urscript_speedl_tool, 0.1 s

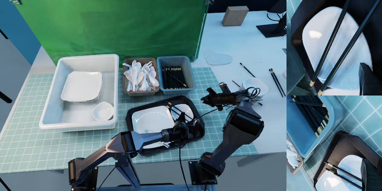R 328 810 497, -49 76 43, 54 65 -53, 16. L 187 888 395, 15 80 59, -21 61 -77, 4. Camera 926, -2 83 55, 100 3 0

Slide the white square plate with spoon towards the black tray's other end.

speedl(in_tool([0.000, 0.000, 0.000, 0.00, 0.00, 0.00]), a=5) # right
rq_move(218) # right
speedl(in_tool([0.006, -0.079, -0.124, 0.45, -0.03, -0.02]), a=5) # left
rq_move(255) # left
